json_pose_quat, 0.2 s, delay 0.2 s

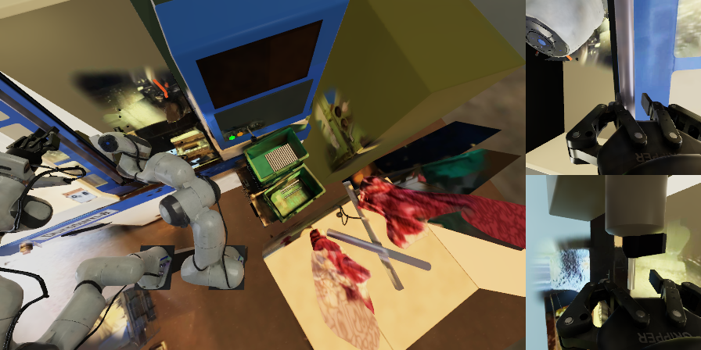R 633 316 264, 44 41 -80, 75 33 57, 62. L 484 313 627, 94 9 -34, -9 100 0, 38. Camera 157 -420 1206, 28 0 -96, 0 -100 0
{"right": {"position": [0.633, 0.316, 0.264], "rotation": [0.084, 0.496, 0.810, 0.302], "gripper": 0.062}, "left": {"position": [0.484, 0.313, 0.627], "rotation": [0.572, -0.038, 0.819, 0.026], "gripper": 0.038}}

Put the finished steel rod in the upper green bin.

{"right": {"position": [0.636, 0.318, 0.260], "rotation": [0.082, 0.497, 0.809, 0.302]}}
